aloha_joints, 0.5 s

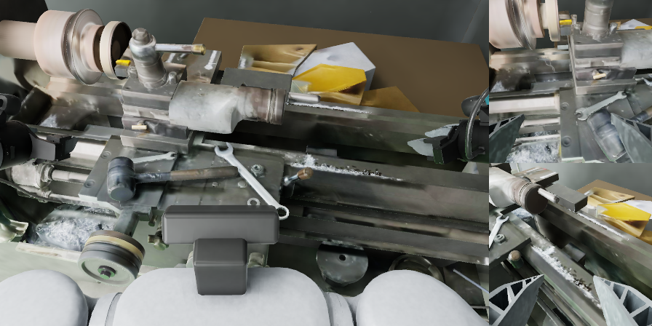R joints -1 24 18 -117 76 47 41, 364 -346 167, 67 44 -60, 53 -85 -3, 46. L joints 3 28 -28 -137 -117 52 11, 350 301 177, 78 -20 -59, -26 -97 -1, 78. Camera -153 -14 676, 67 -2 -74, -1 -100 2
[0.045, 0.492, -0.496, -2.400, -2.040, 0.913, 0.196, 1.00, -0.016, 0.420, 0.314, -2.036, 1.326, 0.820, 0.712, 0.58]

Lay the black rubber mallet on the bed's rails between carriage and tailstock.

[0.045, 0.492, -0.496, -2.400, -2.040, 0.913, 0.196, 1.00, -0.106, 0.099, 0.364, -2.057, 1.255, 0.821, 0.765, 0.59]
